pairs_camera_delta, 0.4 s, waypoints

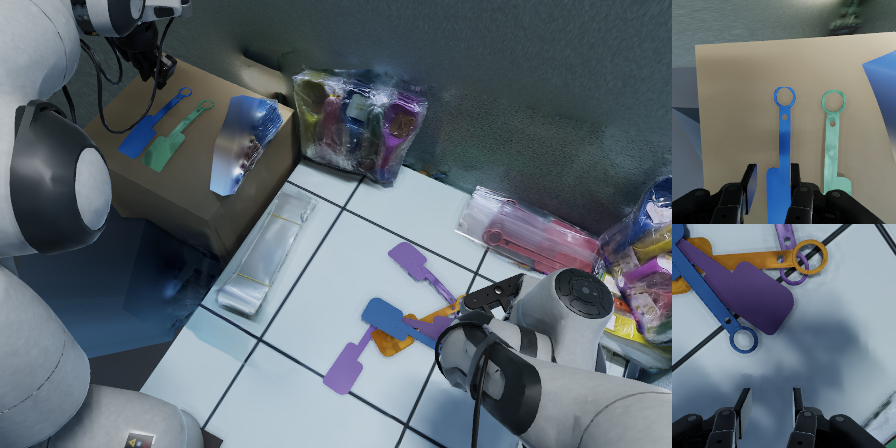R 280 249 875, -3 48 88, 93 -32 20, 38. L -358 -284 951, -10 38 92, 85 51 -12, 32. Camera 954, 0 -47 -88

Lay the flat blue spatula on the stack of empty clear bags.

R: position x=-79 y=-30 z=+38 rotation rx=+0.7 ry=-11.7 rz=-24.5 grip=-1 | L: position x=+0 y=+0 z=+0
